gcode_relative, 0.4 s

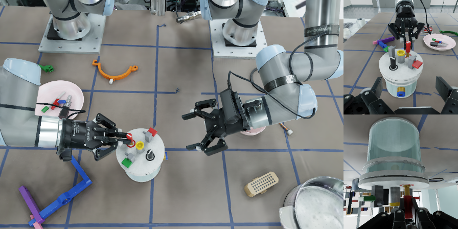R 586 -77 160, -12 90 -43, -99 -13 0, 15. L 580 85 192, 9 -89 -44, -99 -10 1, 88. Camera 876 14 801, -50 5 -86, 1 100 5

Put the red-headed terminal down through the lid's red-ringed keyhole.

T1 G91 G1 X0.2 Y0.3 Z-4.8 A0.0 B0.0 C0.0 S0.0
